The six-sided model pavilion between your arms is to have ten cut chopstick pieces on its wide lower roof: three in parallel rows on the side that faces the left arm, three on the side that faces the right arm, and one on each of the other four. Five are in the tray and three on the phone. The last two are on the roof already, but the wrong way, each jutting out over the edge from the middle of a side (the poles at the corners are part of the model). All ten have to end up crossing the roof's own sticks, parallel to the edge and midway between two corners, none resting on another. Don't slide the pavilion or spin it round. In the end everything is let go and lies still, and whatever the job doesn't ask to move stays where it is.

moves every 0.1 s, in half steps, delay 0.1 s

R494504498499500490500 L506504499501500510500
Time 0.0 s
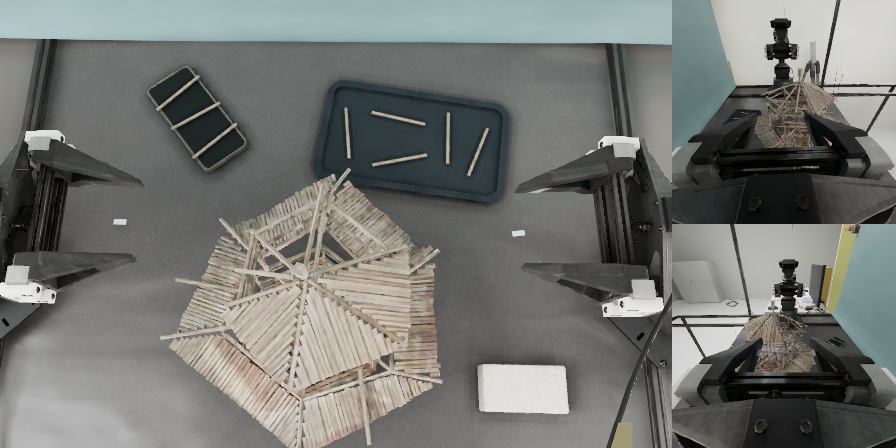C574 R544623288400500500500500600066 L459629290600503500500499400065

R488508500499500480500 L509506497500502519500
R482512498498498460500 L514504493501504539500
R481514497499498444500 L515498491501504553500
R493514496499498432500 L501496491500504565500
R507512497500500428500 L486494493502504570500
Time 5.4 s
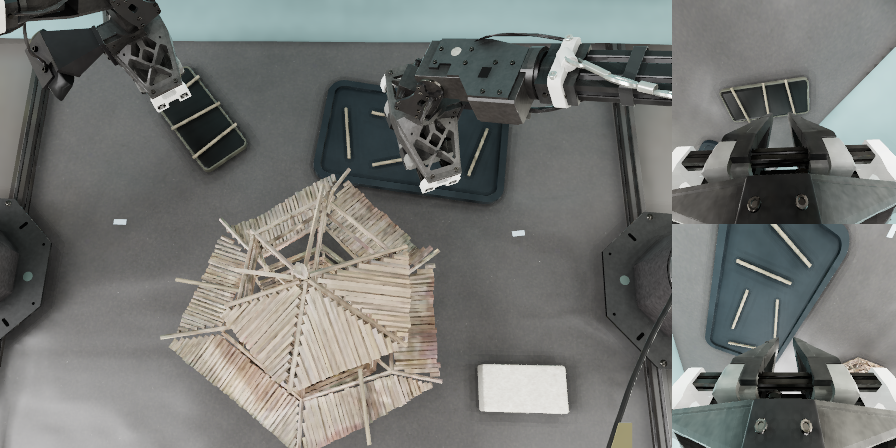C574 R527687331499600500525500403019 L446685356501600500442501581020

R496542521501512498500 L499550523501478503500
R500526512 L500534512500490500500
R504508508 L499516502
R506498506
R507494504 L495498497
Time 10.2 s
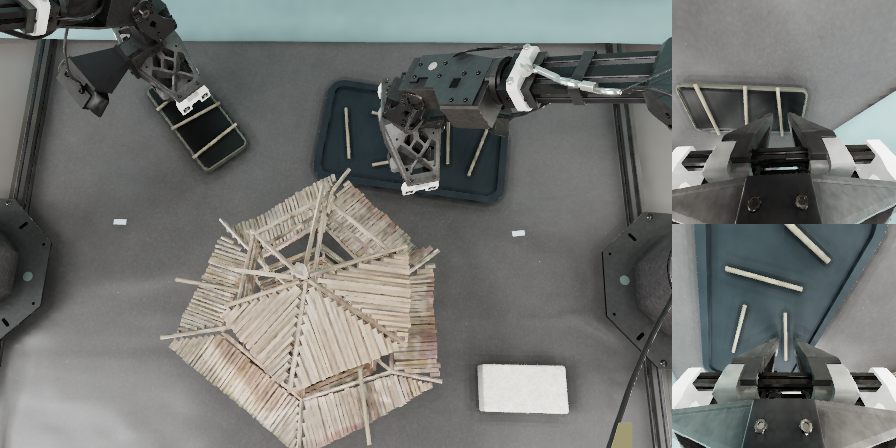C574 R527698334500600501520501402007 L446697359500600500434500575007

R498500499500500500493 L502500501500500500494
hold
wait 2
R507484507499498502498 L499480494500502500499
R516466515499496502498 L493462486
R547432534501480513498 L484432466504534498499
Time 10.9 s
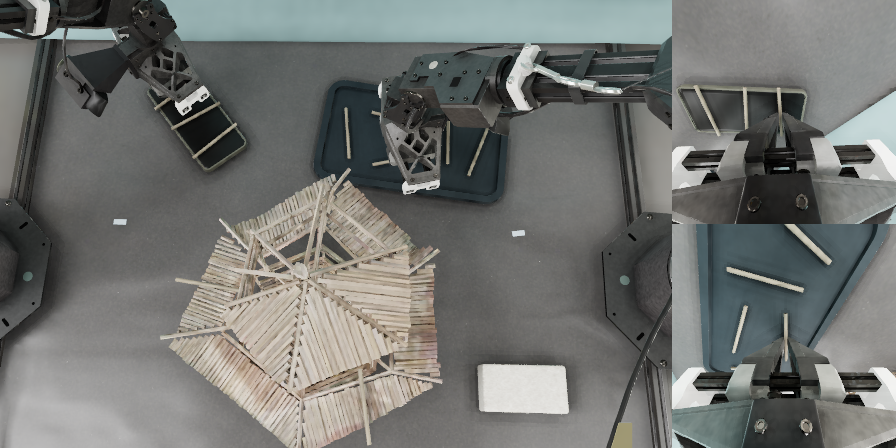C574 R528698334501600500521500402003 L445696359500600500434500575003

R570402551503464524498 L474414445508564496499
R592390553506456530498 L470412423513588494499
R602394545508454532498 L469418413515596495499
R609404524511454531498 L471428406516598498499
R609408509512454532498 L473434403514600500499
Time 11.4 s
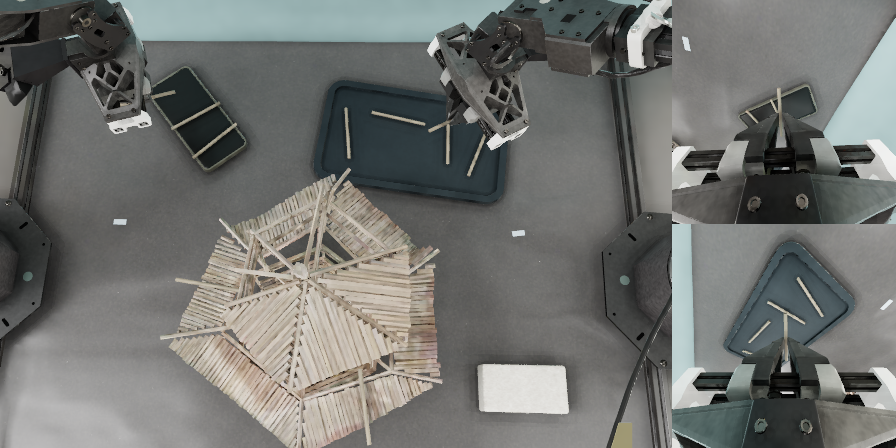C574 R548677343482598499555509417002 L439676344505600507491493599003

R609416490514454533499 L478440399518600502499
R608420478517454533498 L480446396519600503499
R605428454520456532498 L487452393520600506499
R598432435521454533499 L490456391521602509499
R583440406523454534499 L498462391524602511499
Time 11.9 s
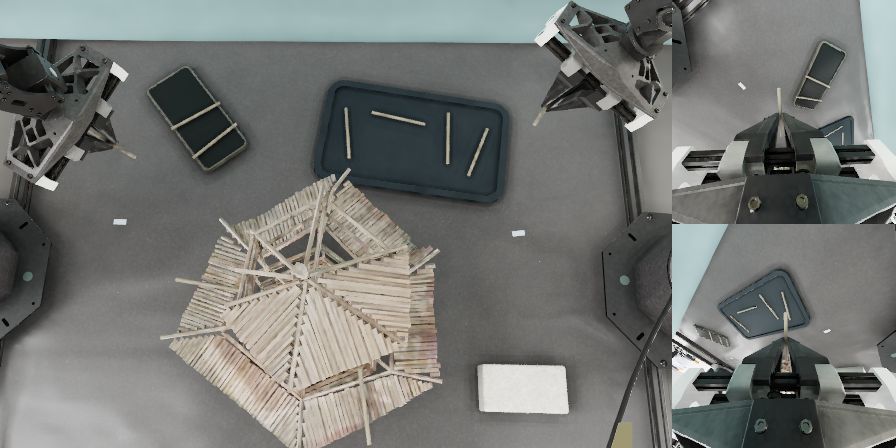C574 R570662337462593499577531445002 L435664323512598514557481580002

R571446389524454533499 L502464391526602512499
R540458366527454532498 L510468394526602515499
R515466354527456532499 L515474397528600516499
R481480361525464528499 L528472399531600515499
R462490372520470525499 L538468398532600514499
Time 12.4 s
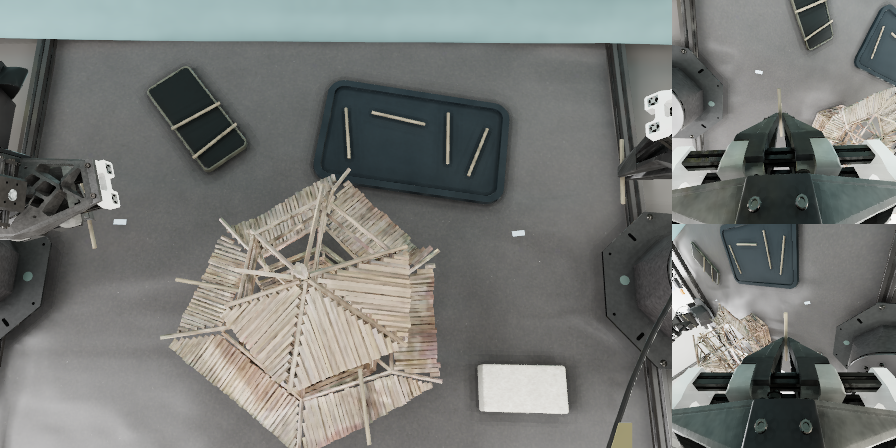C574 R582652309442581501580557483002 L436657298517596521597480512002

R457496405513476516499 L546474401534600518499
R462500434508480510499 L552478403536598519499
R465504458505488503499 L559484407536598519499
R468506469506494502499 L563486408536598521499
R460502466507492504499 L569492414538596522499
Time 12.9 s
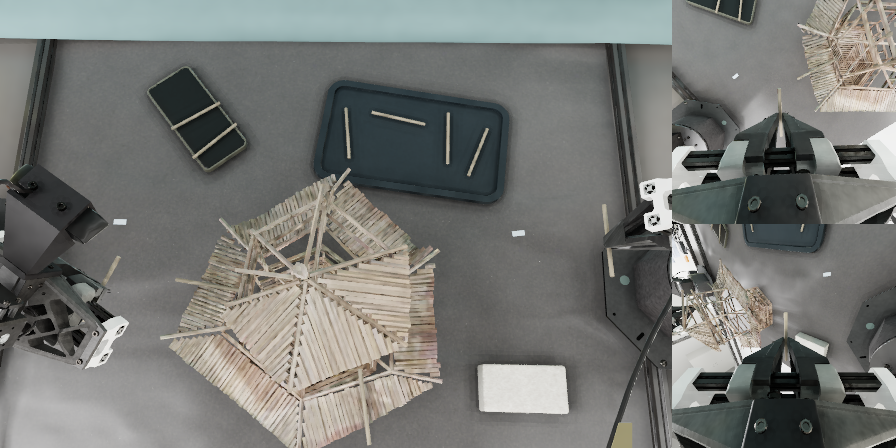C574 R575653291435576499576565496002 L446652275523593530572504431002

R452498464507490507499 L573496419538594522499
R434502454507492504499 L576500425538592522499
R418510446506494502499 L577504431540590524499
R388518438507492500499 L578510439541590525499
R362522440508494503499 L580514445540588526499
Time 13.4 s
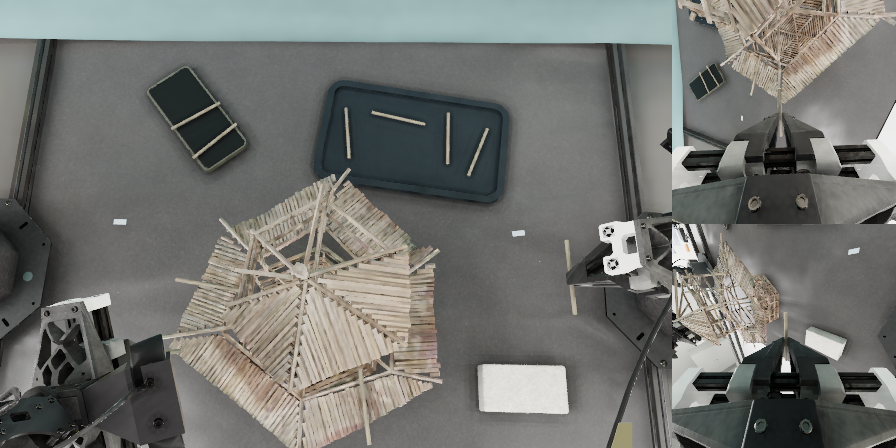C574 R563655281434575498575566498002 L459654261528588537512535407003

R349522453505496503499 L578518453538584525499
R349526463505494503499 L577522462538578525499
R368526478 L568528473528558519499
R387522490 L561534483519540510499
R417512498 L548530493508520503499
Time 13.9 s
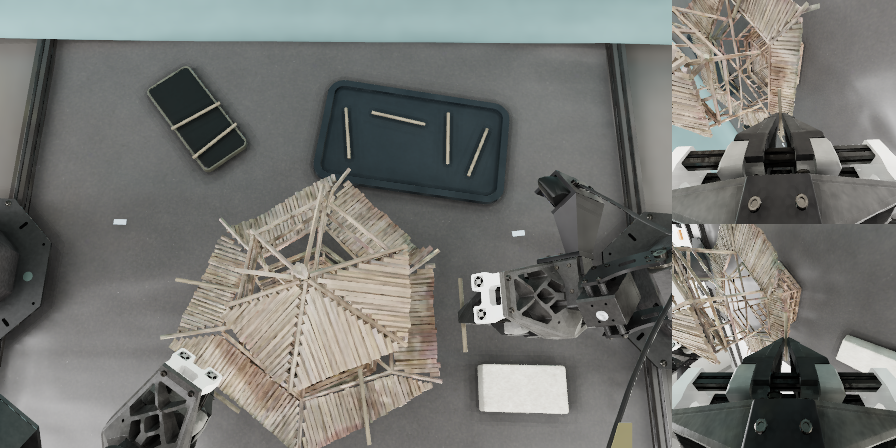C574 R536662273434576499576566502002 L473660253532584544452554431003

R442508500 L535522501503508499499
R464498500 L525508502
R477494499 L517498499
R481490500 L513492499
R484490499 L513492499
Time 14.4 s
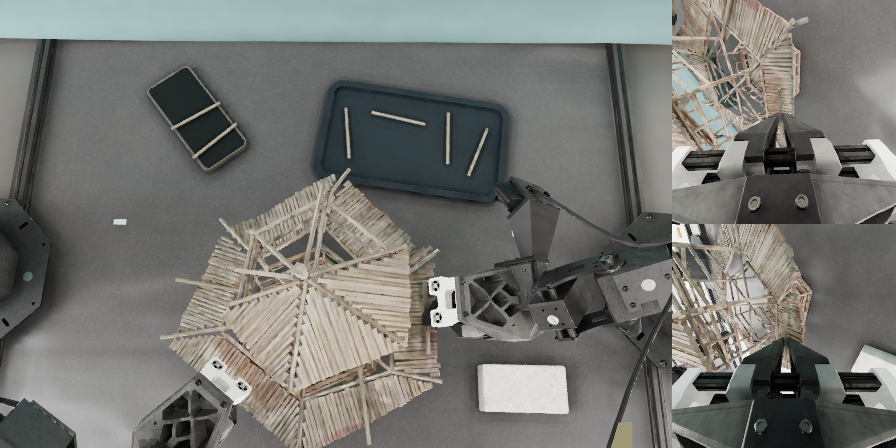C574 R529665273434576499576566502002 L477665253533583544447555436003

R486490500 L513492499
R486490500 L513492499
R488492500 L510494499
R494496501 L506496499
hold
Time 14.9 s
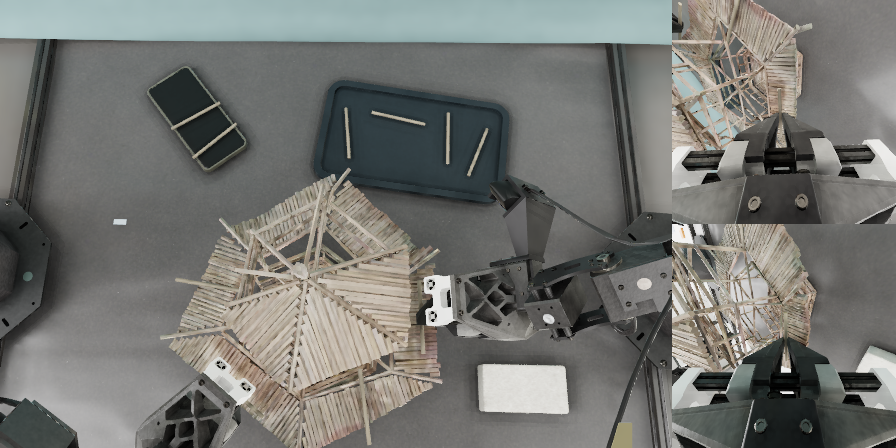C574 R527664273433575499575567502002 L478664253534583544448556436003

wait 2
R493510500 L505510503
R488520500 L510518507
R490522501 L510520511
R493518500 L505518511
R496510499 L500514507
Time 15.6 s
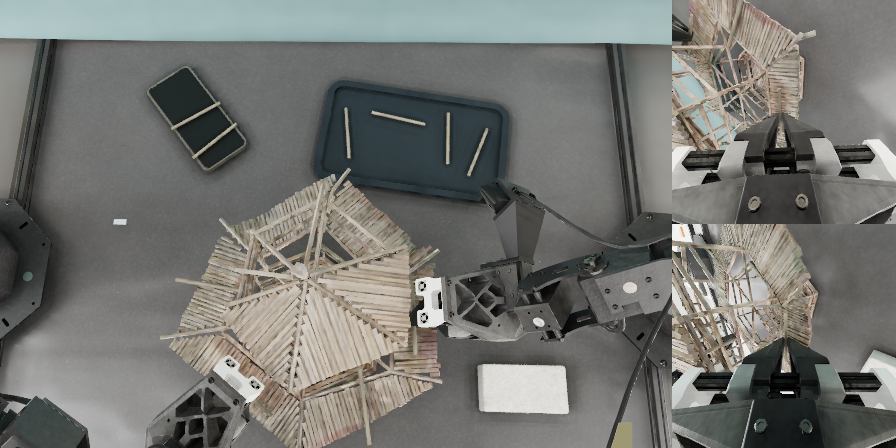C574 R525667273433574499574567502002 L481666254535583543448556435003

R500506500 L496510507
R502502501 L492508504
L492508504
R503498502498502499514 L492506504502498501514
R504500501498502499508 L495502504501498498509
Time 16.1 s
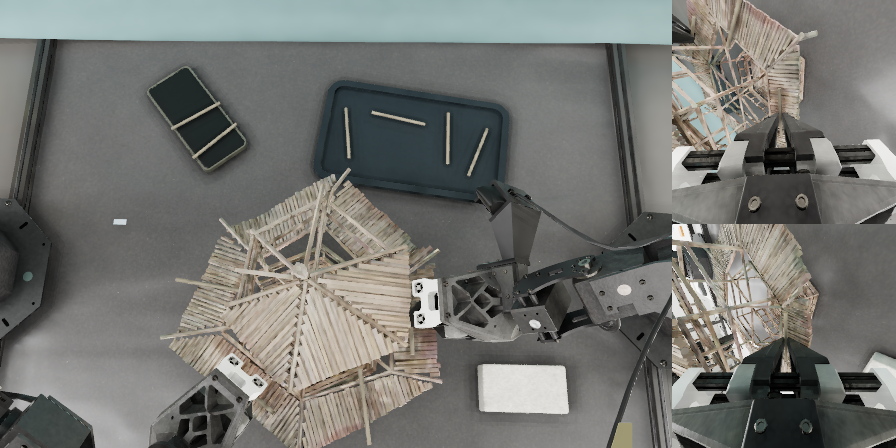C574 R525667273433574499574567502005 L481667254535583544448556436005

R502498501500502500505
hold
L499498497
L499496497
hold
